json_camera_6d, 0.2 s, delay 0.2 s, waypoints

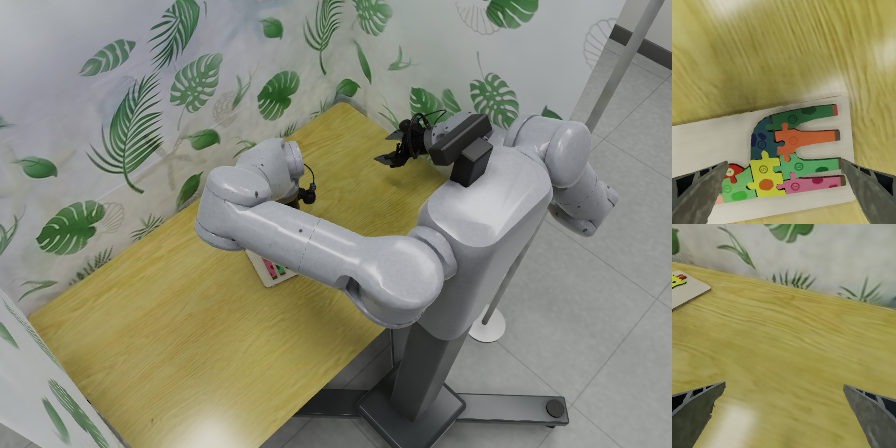R 127 -204 1496, -73 2 68, 44 -75 50, 78. L -123 16 1376, 0 56 83, 33 78 -53, 77. Camera 1245, 0 -56 -83
{"right": {"position": [0.127, -0.204, 1.496], "rotation": [-0.519, -0.665, -0.537, 0.439, -0.746, 0.500], "gripper": 0.078}, "left": {"position": [-0.123, 0.016, 1.376], "rotation": [0.943, -0.277, 0.186, 0.333, 0.781, -0.529], "gripper": 0.077}}

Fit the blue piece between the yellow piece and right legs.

{"done": true}
